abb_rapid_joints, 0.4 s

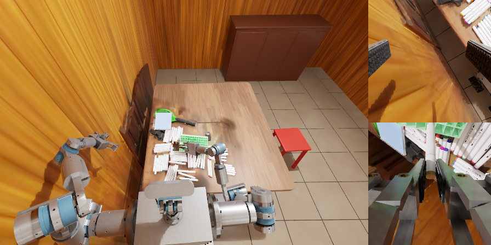R joints 126 -92 -100 -98 26 90 96, 535 -55 207, 55 49 -68, -75 -8 -66, 12. L joints 96 -107 -60 -114 -48 -47 -90, 456 370 459, 56 -2 -83, -51 -79 -32, 93. Camera -125 -38 1325, 62 -4 -78, -7 -100 -1
T_ROB_R: MoveAbsJ [126.3,-91.8,-100.0,-97.9,26.3,90.3,96.2], vmax, fine, tool0;
T_ROB_R: g_MoveTo 12.5;
T_ROB_L: MoveAbsJ [96.3,-107.5,-59.7,-114.2,-48.3,-46.5,-89.9], vmax, fine, tool0;
T_ROB_L: g_MoveTo 92.7;

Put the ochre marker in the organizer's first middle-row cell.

T_ROB_R: MoveAbsJ [126.4,-90.3,-100.0,-88.5,27.9,81.7,91.8], vmax, fine, tool0;
T_ROB_R: g_MoveTo 0.0;
T_ROB_L: MoveAbsJ [96.3,-107.6,-59.9,-114.6,-48.5,-46.2,-89.7], vmax, fine, tool0;
